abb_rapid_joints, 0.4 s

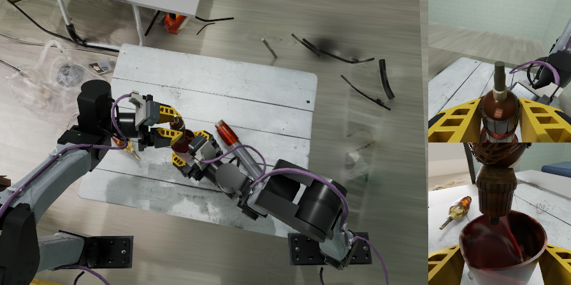R joints 59 121 33 77 12 3, 268 63 65, 68 71 -18, 72 -69 -1, 69. L joints -15 87 42 13 69 24, 283 74 189, 4 -98 -18, -99 -7 12, 33. Camera 49 -2 883, 27 -1 -96, -1 -100 1
T_ROB_R: MoveAbsJ [58.5,120.9,33.4,77.1,11.8,2.5], vmax, fine, tool0;
T_ROB_R: g_MoveTo 68.9;
T_ROB_L: MoveAbsJ [-15.0,87.0,42.4,12.7,69.4,23.6], vmax, fine, tool0;
T_ROB_L: g_MoveTo 32.8;

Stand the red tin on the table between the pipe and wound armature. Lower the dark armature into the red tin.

T_ROB_R: g_MoveTo 52.1;
T_ROB_L: MoveAbsJ [-15.3,90.0,40.4,18.1,69.1,23.3], vmax, fine, tool0;
T_ROB_L: g_MoveTo 17.1;
